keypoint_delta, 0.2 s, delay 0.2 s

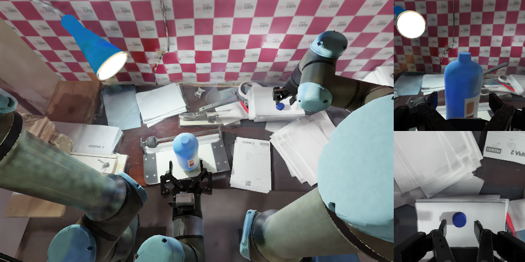R 334 654 444, 3 99 13, -100 3 0, 52. L -49 578 173, -6 26 96, 100 0 6, 88. Camera 748, -3 90 44, 100 3 0

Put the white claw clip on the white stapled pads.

R481501516497500496507500502 L500499500501501500501501499
